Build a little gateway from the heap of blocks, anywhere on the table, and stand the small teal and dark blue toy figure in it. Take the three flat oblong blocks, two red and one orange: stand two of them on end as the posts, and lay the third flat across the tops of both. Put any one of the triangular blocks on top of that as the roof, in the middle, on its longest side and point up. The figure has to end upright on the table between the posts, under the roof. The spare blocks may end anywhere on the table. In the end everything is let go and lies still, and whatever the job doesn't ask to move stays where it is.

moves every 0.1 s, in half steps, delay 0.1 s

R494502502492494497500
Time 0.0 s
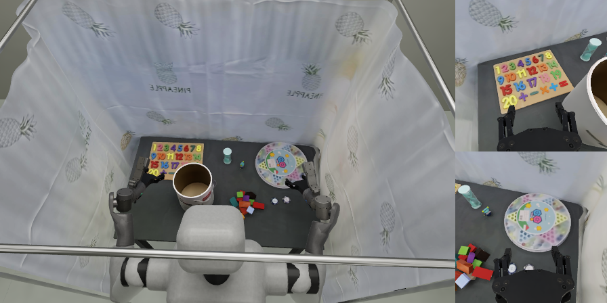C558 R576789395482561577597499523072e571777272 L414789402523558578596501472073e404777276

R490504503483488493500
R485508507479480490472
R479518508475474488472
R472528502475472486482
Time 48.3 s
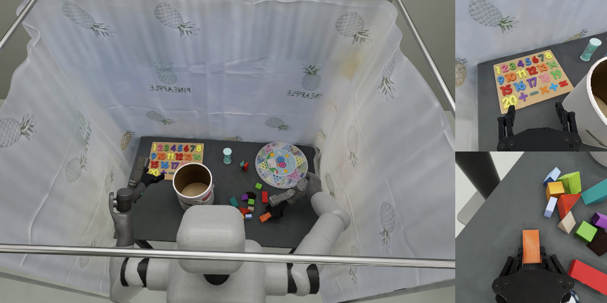C558 R547838364437571467453500588029e590737329 L414789402523558578596501472073e404777276

R500500500500500500487
R500500500500500500487
R500492500
R500484500
R500472502e514466505
R500464504e516460505
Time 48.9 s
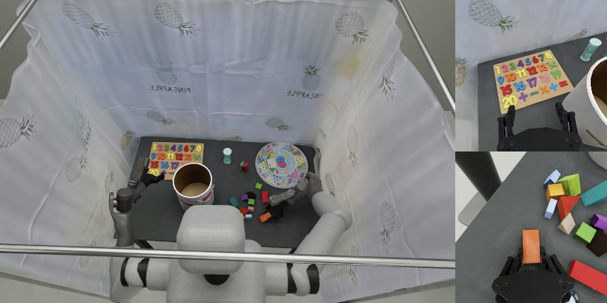C558 R547836364437570467453500588029e591735329 L414789402523558578596501472073e404777276

R504464502
R502466504
R500480502
R500492502
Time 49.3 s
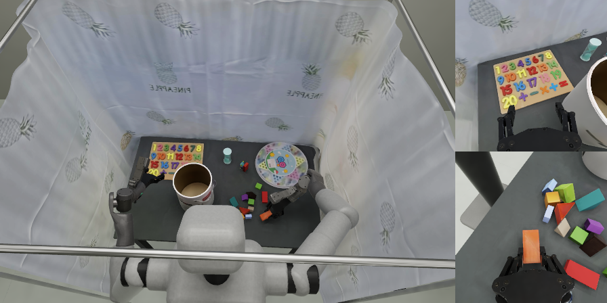C558 R547830364437571467453500588029e594729329 L414789402523558578596501472073e404777276

hold
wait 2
R502496496503496492490
R503494490505492484490
R503486486508488475490
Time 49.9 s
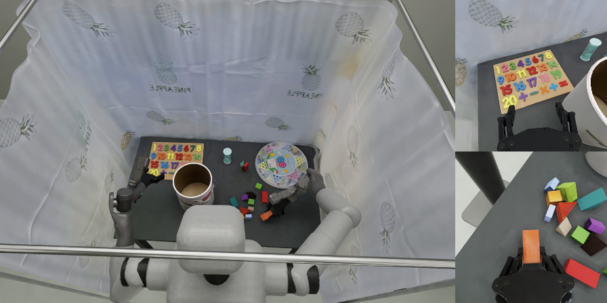C558 R548829363441574467451501587029e596727329 L414789402523558578596501472073e404777276

R505486484511484469490
R503484486513482469490
R505486488514482471490
R509488489514480471490
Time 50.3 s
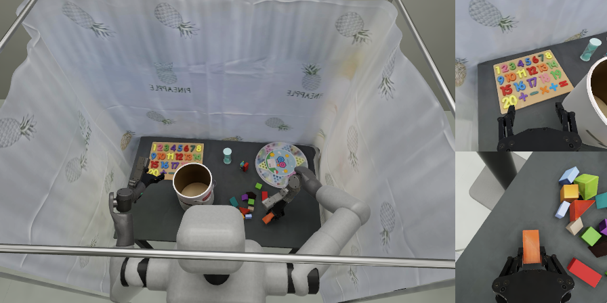C558 R550828360464588468443506582029e599717328 L414789402523558578596501472073e404777276

R511490491516480471490
R513492493516480473490
R515496493516480473490
R520498496518478472490e504492498
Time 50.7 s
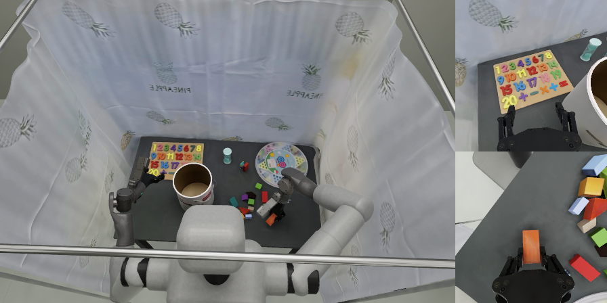C558 R554827359489596475434511574029e599711328 L414789402523558578596501472073e404777276

R520498498520478474490e506498496
R518500500520480478490
R520500500520480476490
R521500506522480478490
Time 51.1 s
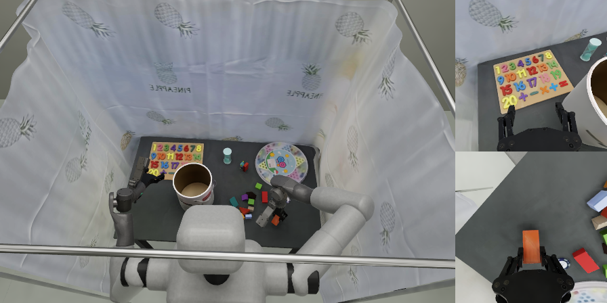C558 R559827359511599490426515566029e600710328 L414789402523558578596501472073e404777276

R519502506524480478490e504508496
R515504509526482480490e505518494
R508506505527482484490
R504506506529484486490
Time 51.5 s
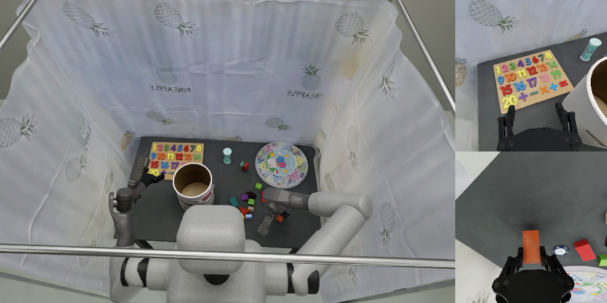C558 R564827363527595513420514558029e599710328 L414789402523558578596501472073e404777276

R499506506529486486490
R490506505531486487490e491534507
R486506505531488487490e489542507
R480508496531494491490
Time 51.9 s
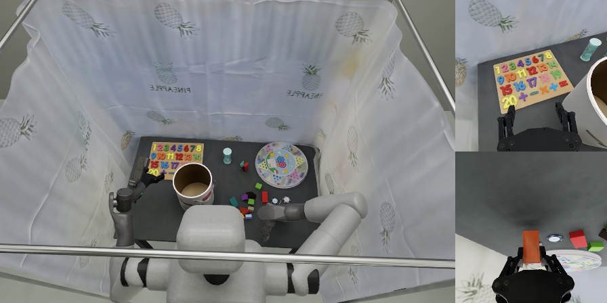C558 R564827367534585539416509553029e597714330 L414789402523558578596501472073e404777276

R470506499534494493490
R473508492526496496490
R477506492520498496490e473542510
R490504495510500497490e498536494
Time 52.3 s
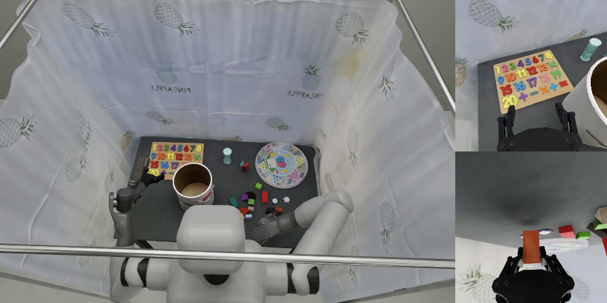C558 R559826368536572559414501551029e590721335 L414789402523558578596501472073e404777276

R495514492
R502514498
R500516500
R498514500e512528481
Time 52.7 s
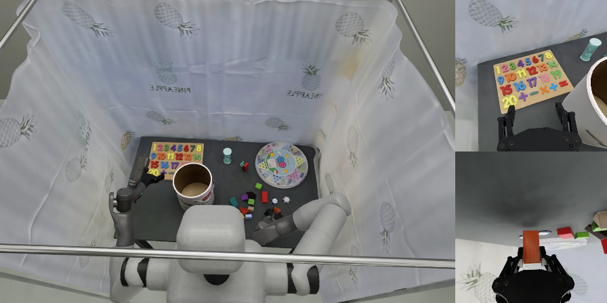C558 R558828368537571560414500552029e590726334 L414789402523558578596501472073e404777276

R498514500e516530477
R505516494
R502510496500502500517
R502504500500500500517
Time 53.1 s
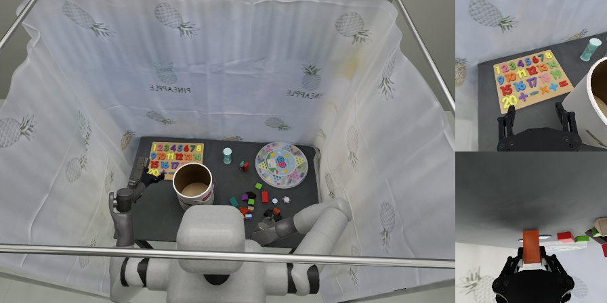C558 R558830368537571560414500552029e592730331 L414789402523558578596501472073e404777276

R500502500500500500513
hold
hold
hold
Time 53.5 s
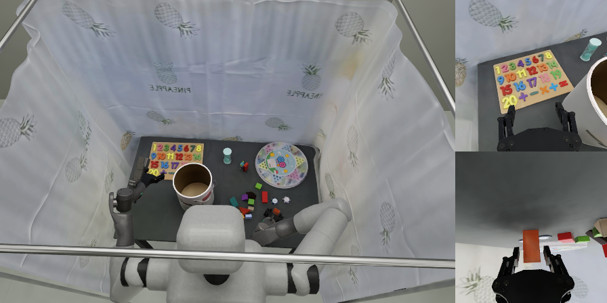C558 R558831368537571561414500552044e592729331 L414789402523558578596501472073e404777276

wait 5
R498490496
R496482494
R491466491
R489456487
R485456507502488498500
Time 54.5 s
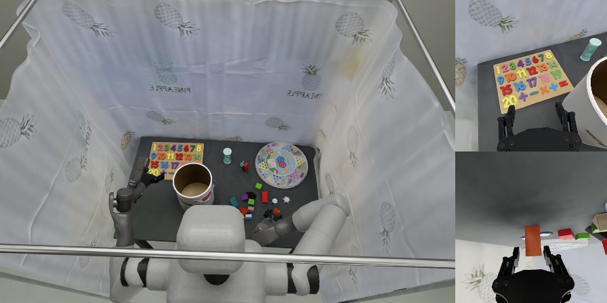C558 R558827365538571559415500553044e590725334 L414789402523558578596501472073e404777276

R486464521502480498500
R483474542498474498500e544486470
R477482558496468498500e551490464
R487490541498482500500
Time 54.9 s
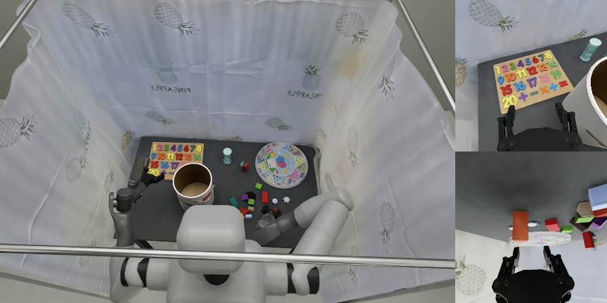C558 R554821370530571564408502540044e590719336 L414789402523558578596501472073e404777276

R488500543496482500500
R480508554492478501500
R487504557494482500500e520506480
R490510545494484502500e524516476
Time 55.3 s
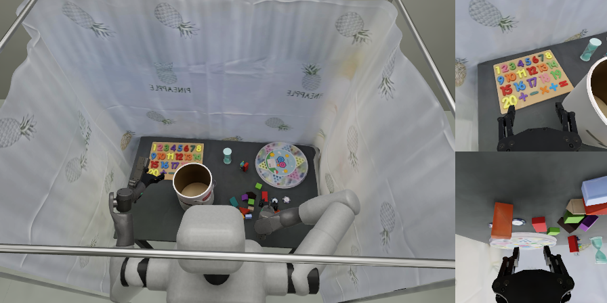C558 R549821381517574565403503522044e594717332 L414789402523558578596501472073e404777276

R496522526492486503500
R496520520492488503500
R498516518494490502500
R500510518496492500500e511512487
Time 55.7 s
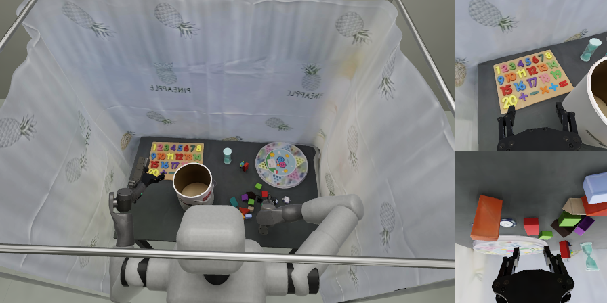C558 R547825386509578562401502512044e597719330 L414789402523558578596501472073e404777276

R501504512e511514485
R502508502496496502500
R502512498494494502500
R506514500494494500500
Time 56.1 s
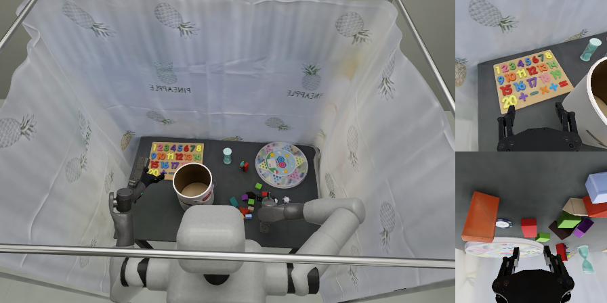C558 R546827388505580560400501507044e598720328 L414789402523558578596501472073e404777276

R502514500494494500500
R504512500494496502500
R504506502e507508489
R506502501e507508491
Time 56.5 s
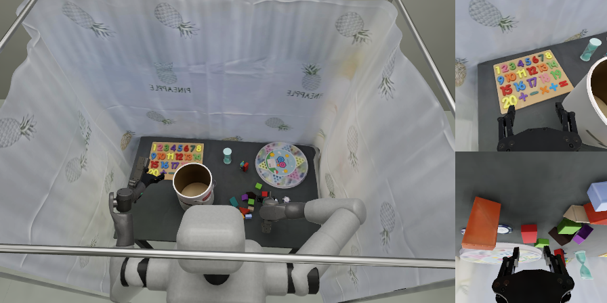C558 R546829388502582557400500503044e599720328 L414789402523558578596501472073e404777276

hold
hold
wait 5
R500518506
R499536512
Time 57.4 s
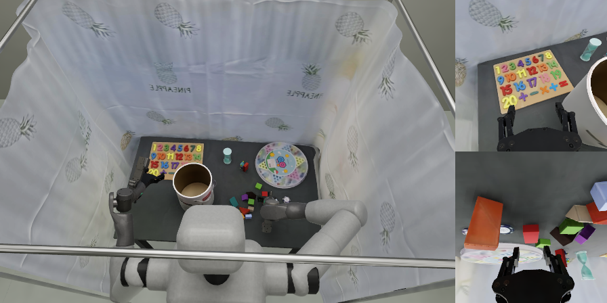C558 R547830388502582557400500503044e599721327 L414789402523558578596501472073e404777276

R499536510
R499528506
R498518504
R496510502
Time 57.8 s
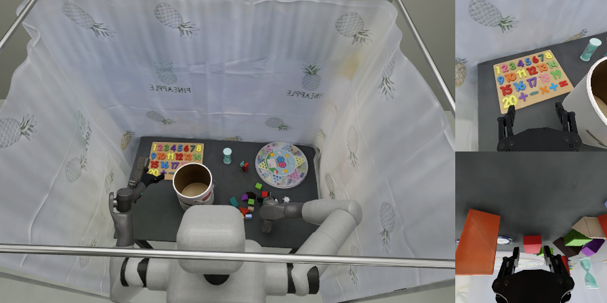C558 R547836390502582557400500503044e597725328 L414789402523558578596501472073e404777276

R498504502502500500470
R498502502502498500470
R498502500500498500480
R498502498500500500487
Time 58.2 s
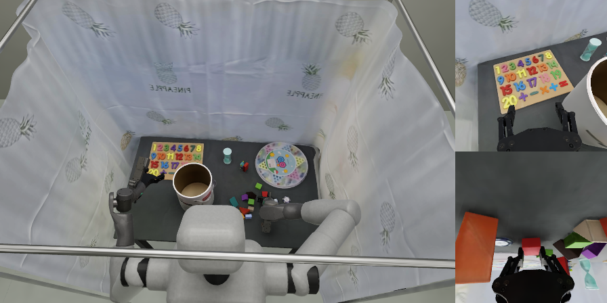C558 R547837391502581558400500503028e596725329 L414789402523558578596501472073e404777276

R500502498500500500487
R500502498500500500487
R500494498
R500484498
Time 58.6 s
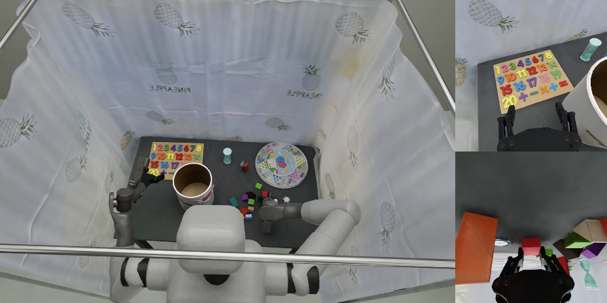C558 R547837391502581558400500503028e596725329 L414789402523558578596501472073e404777276

R500472500
R498462504
R498460504
R496462504
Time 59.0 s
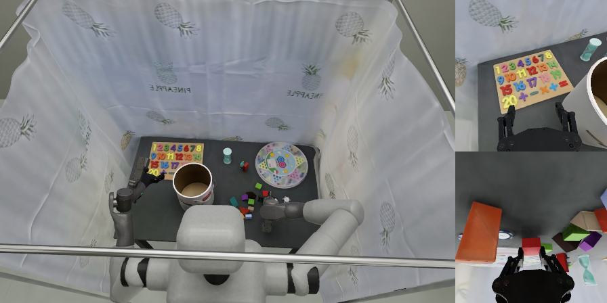C558 R547832390502582557400501503028e598723328 L414789402523558578596501472073e404777276

R498476504
R498488504
R498494504
R498494504
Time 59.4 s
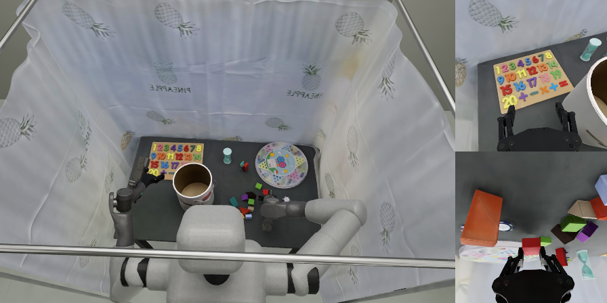C558 R547829390502582558400501503028e599721327 L414789402523558578596501472073e404777276

R498494504
hold
hold
hold
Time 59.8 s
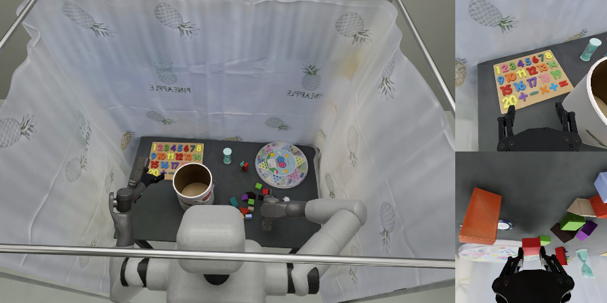C558 R547828390502581558400500503028e599721327 L414789402523558578596501472073e404777276

R498500498498506504490
R494500497499512506490
R486500495497524512490
R479502492496530518490
R473500494498532520490
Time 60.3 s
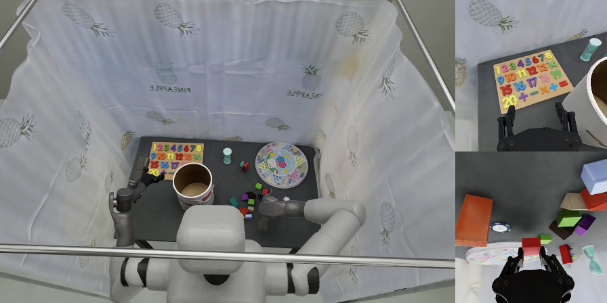C558 R546828390504583556401494516028e599722327 L414789402523558578596501472073e404777276

R475500492498532520490
R469500493500530520490
R471500492500532520490
R469500493498530522490
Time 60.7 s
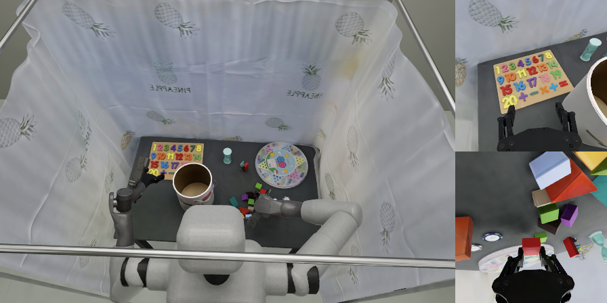C558 R541827389505584555410480539028e598726327 L414789402523558578596501472073e404777276

R469498495500530522490
R470496497500530524490
R467496493500530524490
R472494496502530524490
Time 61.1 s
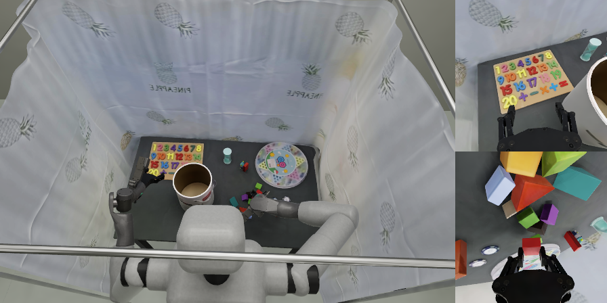C558 R535826389504584554426466558028e597730326 L414789402523558578596501472073e404777276

R470496497502530524490
R474496496502530524490
R472494496502528526490e500538478
R476494498502528526490e502540474
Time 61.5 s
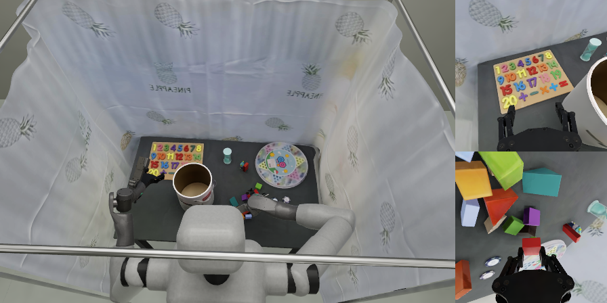C558 R531825389502584555445455570028e596735325 L414789402523558578596501472073e404777276

R480496498500530526490
R482496498502528526490
R484494497502526528490
R488496495502526528490
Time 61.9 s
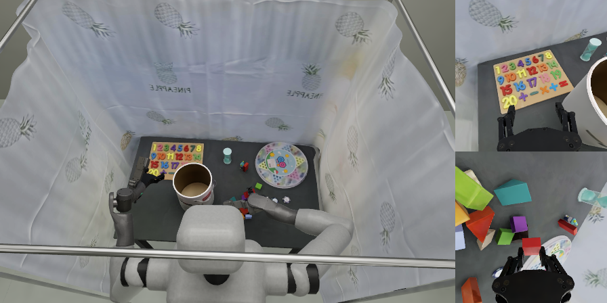C558 R526822389497582557473445579028e596743319 L414789402523558578596501472073e404777276

R494496500502528528490
R496498498502528528490
R500496498502528528490e499546444
R502498496501526530490e499546438
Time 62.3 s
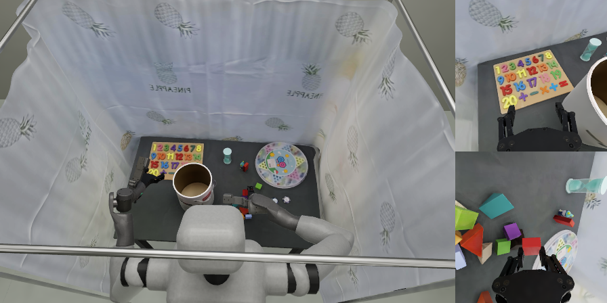C558 R524820390492579560501440580028e597750311 L414789402523558578596501472073e404777276

R504500496501526532490
R510502497502524530490
R512502497501524530490
R518504497501524532490
